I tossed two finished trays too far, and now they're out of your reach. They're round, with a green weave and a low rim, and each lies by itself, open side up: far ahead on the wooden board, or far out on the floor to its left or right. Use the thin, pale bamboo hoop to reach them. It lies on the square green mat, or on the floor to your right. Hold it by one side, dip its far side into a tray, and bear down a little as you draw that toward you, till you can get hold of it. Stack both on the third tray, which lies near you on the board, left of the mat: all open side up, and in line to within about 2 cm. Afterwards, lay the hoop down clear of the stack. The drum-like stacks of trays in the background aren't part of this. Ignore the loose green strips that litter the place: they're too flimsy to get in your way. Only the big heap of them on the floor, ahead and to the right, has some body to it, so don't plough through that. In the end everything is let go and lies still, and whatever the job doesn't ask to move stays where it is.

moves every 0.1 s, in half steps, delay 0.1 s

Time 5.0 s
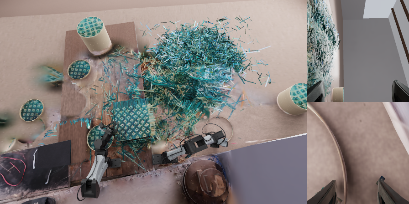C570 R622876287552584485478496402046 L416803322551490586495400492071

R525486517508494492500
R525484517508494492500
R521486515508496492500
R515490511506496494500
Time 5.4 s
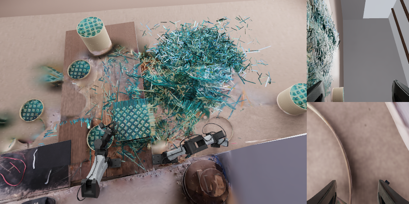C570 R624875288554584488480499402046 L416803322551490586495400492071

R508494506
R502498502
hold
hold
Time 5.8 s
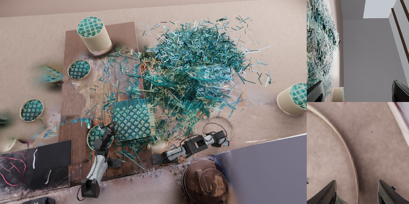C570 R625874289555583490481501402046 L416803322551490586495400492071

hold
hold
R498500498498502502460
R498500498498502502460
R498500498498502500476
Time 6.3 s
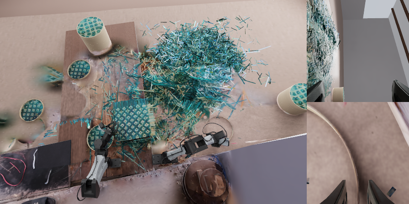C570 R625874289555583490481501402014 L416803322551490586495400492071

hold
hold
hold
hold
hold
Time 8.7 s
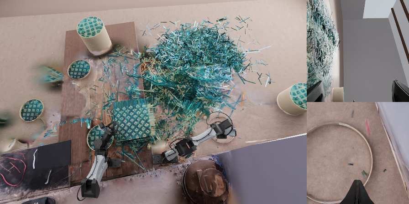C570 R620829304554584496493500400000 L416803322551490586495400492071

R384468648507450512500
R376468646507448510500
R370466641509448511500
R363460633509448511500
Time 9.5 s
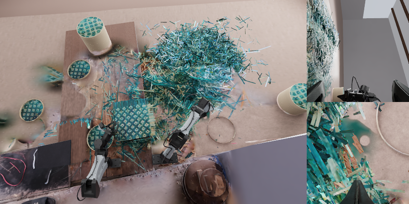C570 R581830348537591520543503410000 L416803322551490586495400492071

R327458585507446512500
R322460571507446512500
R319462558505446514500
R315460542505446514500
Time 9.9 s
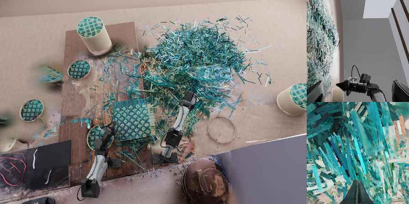C570 R550829363523593529568506426000 L416803322551490586495400492071

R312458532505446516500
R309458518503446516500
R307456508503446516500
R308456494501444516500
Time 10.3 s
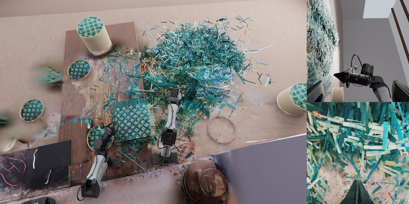C570 R525828368510595531582509444000 L416803322551490586495400492071

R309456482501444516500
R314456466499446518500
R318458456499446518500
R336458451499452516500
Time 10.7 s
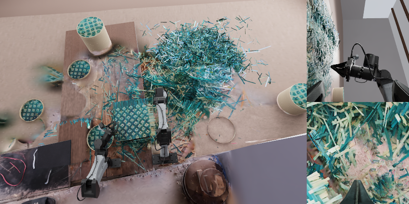C570 R495827367497596529594513468000 L416803322551490586495400492071

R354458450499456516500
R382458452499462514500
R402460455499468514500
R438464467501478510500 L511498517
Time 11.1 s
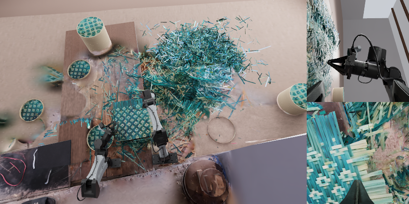C570 R473825361487596524598517487000 L416803323551490586495400492071

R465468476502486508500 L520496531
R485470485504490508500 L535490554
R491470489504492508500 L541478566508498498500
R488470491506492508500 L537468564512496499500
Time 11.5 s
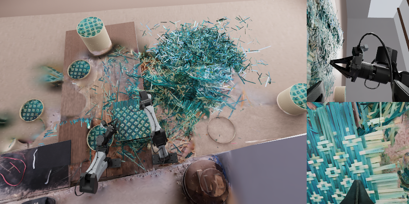C570 R468825359485596522598517492000 L420806329552496585495400498071

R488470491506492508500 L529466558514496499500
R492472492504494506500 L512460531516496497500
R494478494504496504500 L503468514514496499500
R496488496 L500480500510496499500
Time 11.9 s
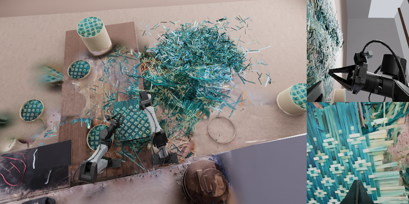C570 R467822358482595523598520495000 L425805338552495585495400497071

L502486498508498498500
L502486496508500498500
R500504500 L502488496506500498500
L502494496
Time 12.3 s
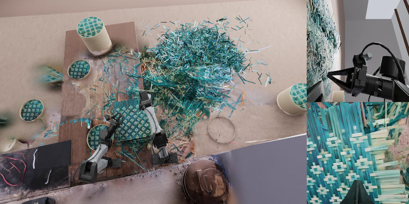C570 R467821358481595524598521496000 L425803338551492586495400493071

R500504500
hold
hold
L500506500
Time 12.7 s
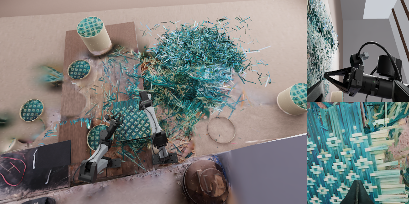C570 R467821358481595524598521496000 L425802338551490586495400492071

L500506498
L500506498
L500506500
L500506500
L500506498
R525508511500508498540 L489506481
R549514521500518496540 L476506463
R584520533502528494531 L463504442
R614526540502538492506 L456504432
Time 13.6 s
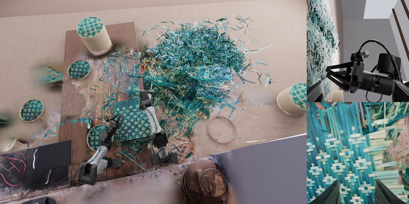C570 R469821358481595524598521493041 L423802334550490586495401491071

R646528546505548490500 L461514436
R664528547507554488500 L469524442492506502500
R676530539507558486500 L486528467488506501500
R684530534509560484500 L497528484486506499500
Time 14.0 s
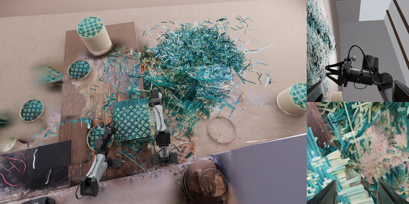C570 R491826364491596528594517471045 L416800324548486586495401486071

R687530520507562484500 L506522496488506499500
R690530510507562484500 L504522500488506499500
R688530496507562484500 L504516500492504498500
R689534484505562482500 L502512500492504498500
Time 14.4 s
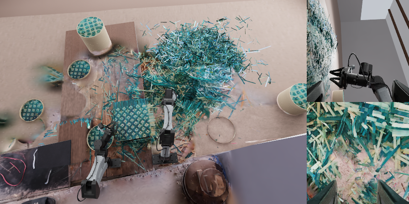C570 R520830366506595531582513444045 L416802322550488586496401488071

R686536470503562482500 L502508500494502498500
R684532460503562482500
R683534446501562482500
R680538432499562482500
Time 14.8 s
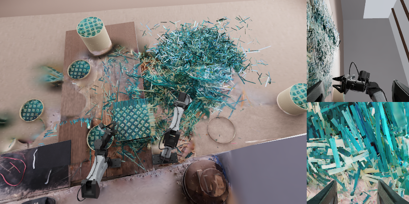C570 R548834360522593528562509422045 L416804322551490586495400492071

R673540417499562484500
R667544407497562484500 L498496500
R660544394497562484500
R654542388495562482500
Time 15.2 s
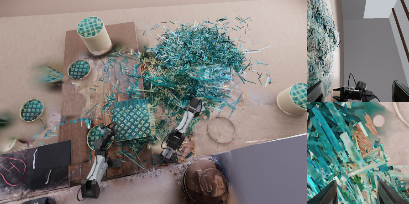C570 R574837347536591519535506407045 L416804322551491586495400492071

R645542376495562484500
R637542367493562484500
R626542355493562484500
R618544348491562483500
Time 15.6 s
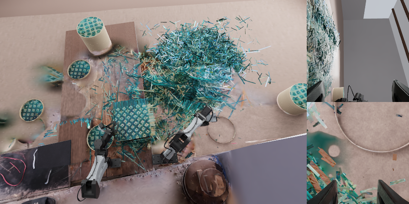C570 R597841324547588504502504400045 L416804322551491586495400492071

R602552353491558485500
R594560361493554486500
R576568382493544488500
R563572399493538490500
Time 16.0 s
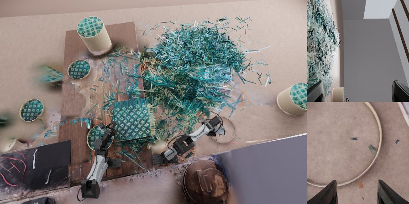C570 R610846305551586490478502402045 L416804322551491586495400492071

R552572427494528492500
R543572446494520492500
R528554465496514494500
R519536477496510496500
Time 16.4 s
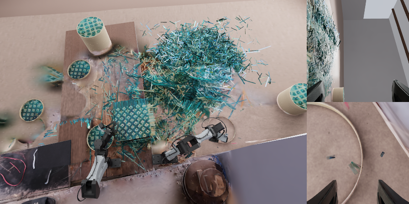C570 R616857295551584483466501406045 L416804322551491586495400492071

R513520483496508496500
R511516483496508498500
R507518480494508498500
R507518480494508500500
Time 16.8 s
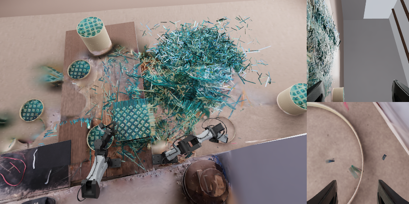C570 R617857295552584483466502406045 L416804322551491586495400492071

R505518482494508500500
R503514486496506502500
R500506492
hold
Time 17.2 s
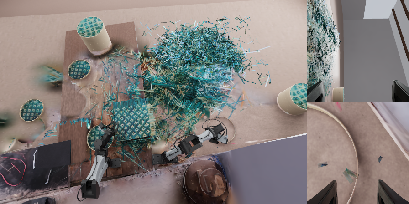C570 R618859293551583480463500407045 L416804322551491586495400492071

hold
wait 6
R510516499
R518534495
R528556492
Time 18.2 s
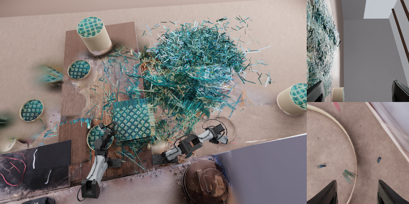C570 R618861292551583479462500407045 L416804322551491586495400492071

R534568492
R536562496
R538550504504496494500
R536534508504494494500
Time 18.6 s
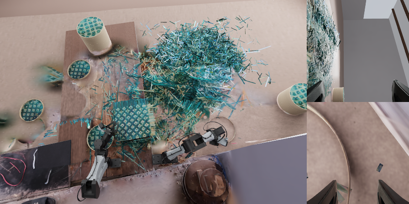C570 R621871289549584476460497408045 L416804322551491586495400492071

R531526512504494494500
R523514511504494496500
R515506513504494496500
R511502511504494498500
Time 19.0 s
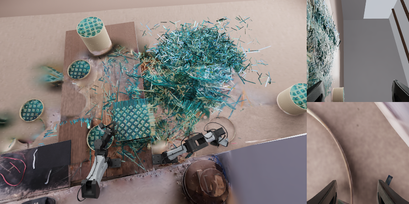C570 R624875288551583477460498408045 L416804322551491586495400492071

R507502510504494498500
R505502510504494500500
R505504510504494500500
R504504508
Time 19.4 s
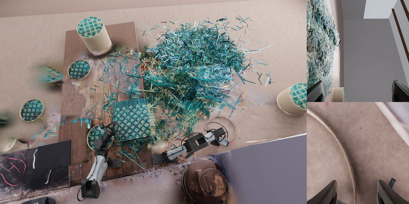C570 R625875289552582478461500408045 L416804322551491586495400492071

R502504504
R500504502
hold
hold
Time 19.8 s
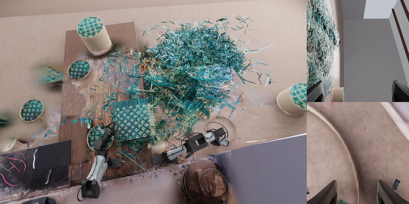C570 R625875290552583480463501407045 L416804322551491586495400492071

hold
hold
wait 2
R500502500498502500460
R500504500498502502460
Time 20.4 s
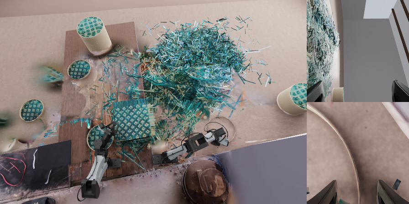C570 R625876290552583480463501407034 L416804322551491586495400492071

R500504500498502500476
hold
hold
hold
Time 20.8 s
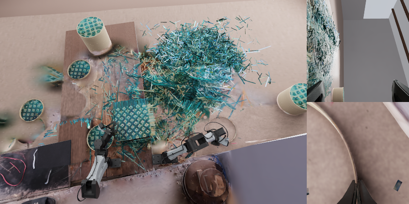C570 R625876290552583480463501407004 L416804322551491586495400492071

hold
hold
R498502496
R498500496
R498502496
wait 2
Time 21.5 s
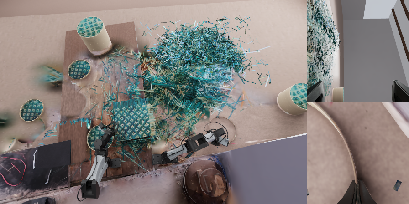C570 R625876290552583480463501407004 L416804322551491586495400492071

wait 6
R498482498
R498462498
R498432498
R498402500
R500386502
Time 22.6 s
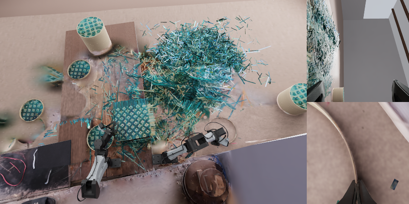C570 R625875289550583478461499408003 L416803322551491586495400492071

R504378504504498496498
R510398507506498492498
R508424508506496492498
R506444508506496494498
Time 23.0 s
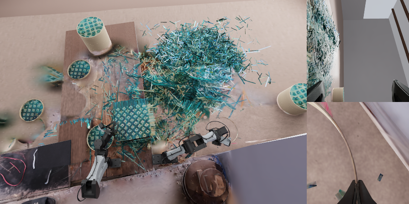C570 R624865288549584477461497408003 L416803322551491586495400492071

R506452508506496494498
R509452511506496492498
R511450513507496490498
R513452513507496490498
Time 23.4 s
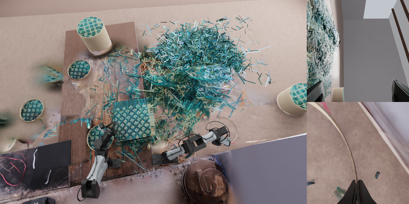C570 R623864288548584476462496408003 L416803322551491586495400492071

R511462511506498492498
R508480508504498496498
R502498506
R496508504
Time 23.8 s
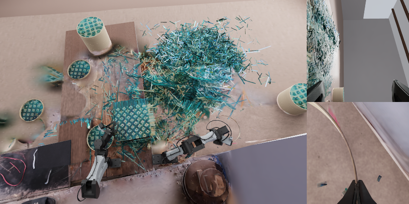C570 R625858289553582479462500407003 L416803322551491586495400492071

R498508502
R498508500
R498506500
R498506500
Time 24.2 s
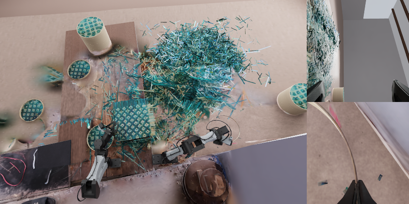C570 R625858290552583479463500407003 L416803322551491586495400492071

R498506500
R498506498
R498506498
R498506498
R498478498
R498452498
R498412502
R500376504
R493354520502494498498
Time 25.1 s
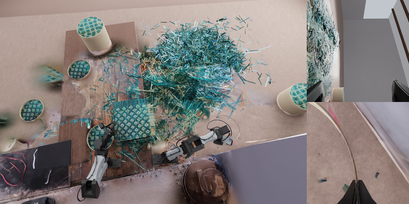C570 R625854289550584478463499407003 L416803322551490586495400492071

R480352533502490500498
R457380560502480506498
R437408583501470512498
R414444610499460516498
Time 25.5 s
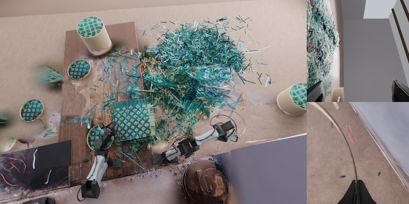C570 R625832296554582483467502405003 L416803322551490586495400492071

R405462627501454516498
R392478638501450516498
R388480644503446514498
R382480638505446512498
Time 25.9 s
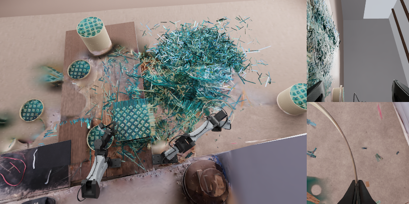C570 R611828317550587496491500400003 L416803322551490586495400492071

R377476634507444510498
R367474623507444510498
R360474617507444510498
R350478608505444512498
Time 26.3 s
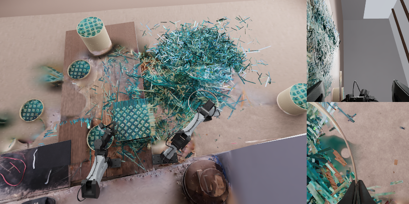C570 R589827342542590513525503403003 L416803322551490586495400492071

R345484598503444512498
R337484585501444512498
R334482577503444512498
R326478563503442514498
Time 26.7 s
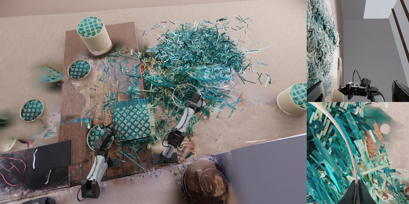C570 R564827358530592524552505415003 L416803322551490586495400492071

R325478553503442514498
R320480538501442514498
R316482530499442514498
R313484514499442514498
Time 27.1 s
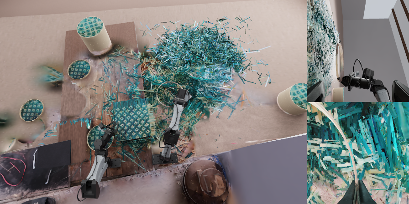C570 R535825367515594532575510435003 L416803322551490586495400492071

R314484504497442516498
R316480490499442516498
R317480478497442516498
R320478466497442516498
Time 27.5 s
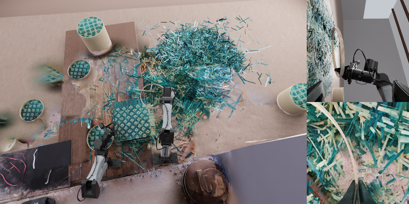C570 R510825369501595532589513457003 L416803322551490586495400492071

R322478454497442514498
R342478451497448514498
R360480450497452514498
R390482452497460512498
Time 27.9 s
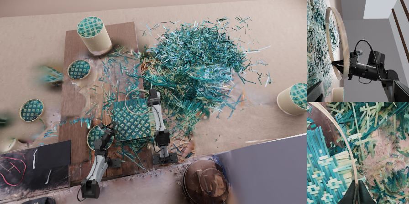C570 R479823363485595528597519488003 L416803322551490586495400492071

R406482457497466510498
R442482469498478508498 L511498517
R467482480500488506498 L520496533
R488480491502494506498 L533492558
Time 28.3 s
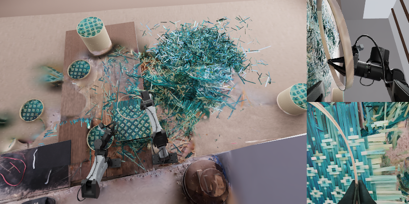C570 R468824359479595523598521500003 L416803323551490586495400492071

R492482494502496504498 L540490570
R494482496 L537480566506496498500
R494482496 L529476558508494498500
R496482498 L514472533512494499500
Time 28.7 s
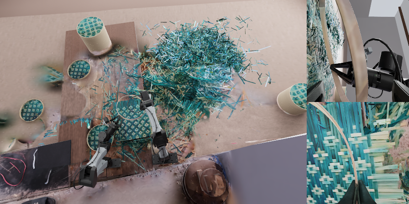C570 R468823358479595522598522501003 L423805334553495585495400497071

R496486498 L505482516508496498500
R498492498 L500492504
hold
hold
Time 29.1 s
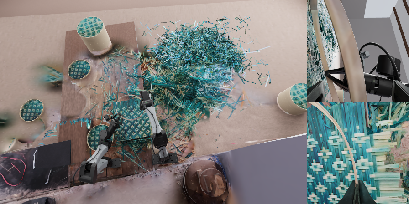C570 R467821358477594523597523502003 L424802337552491585495400493071

hold
hold
L502504500
L502504500
